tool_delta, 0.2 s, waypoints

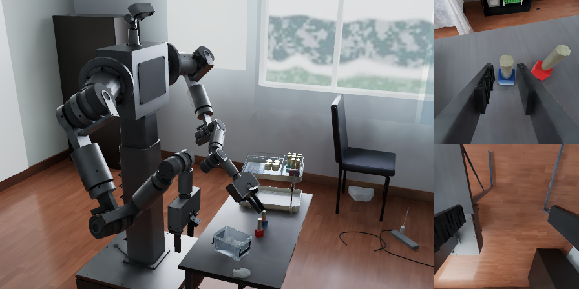R -110 803 1249, -4 100 -1, -35 -2 -94, 96. L 190 914 1676, 59 71 -38, -54 0 -84, 25. Camera 1004, 0 34 94, 100 0 0

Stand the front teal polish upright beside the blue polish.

L508491471502499498499
